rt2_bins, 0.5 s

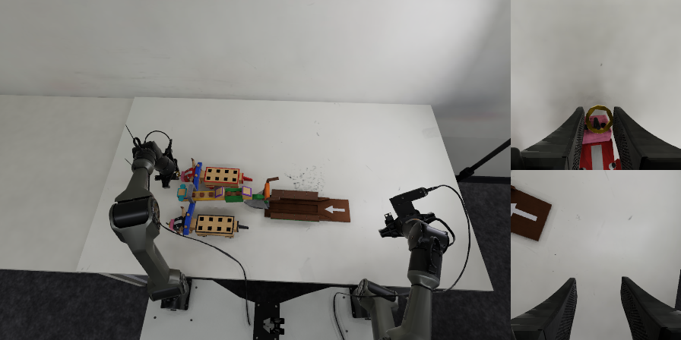R 204 -373 198, 49 -19 -85, 27 -89 36, 41. L 400 366 70, 19 -10 -98, 98 6 19, 26. Camera -81 34 996, 48 3 -88, 4 -100 -1

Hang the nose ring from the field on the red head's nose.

0 128 128 128 128 128 128 149 126 127 122 126 129 128 200
